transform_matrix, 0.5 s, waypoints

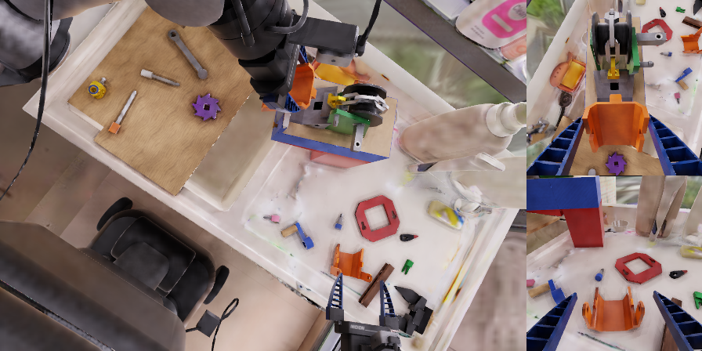R 278 -453 84, 86 37 -35, 39 -92 -2, 99. L 478 -69 285, 23 -52 -82, -91 -41 0, 74. Camera 249 -71 743, 15 -8 -98, 56 -81 15
right matrix: 0.330 0.388 0.860 0.278 0.123 -0.921 0.369 -0.453 0.936 -0.016 -0.352 0.084; gripper: 0.099
left matrix: 0.339 -0.913 0.227 0.478 -0.752 -0.408 -0.518 -0.069 0.565 0.005 -0.825 0.285; gripper: 0.074

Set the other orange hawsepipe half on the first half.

right matrix: 0.329 0.396 0.857 0.277 0.118 -0.918 0.379 -0.451 0.937 -0.024 -0.349 0.047
left matrix: 0.337 -0.913 0.231 0.479 -0.750 -0.409 -0.520 -0.069 0.569 0.002 -0.822 0.287; gripper: 0.032
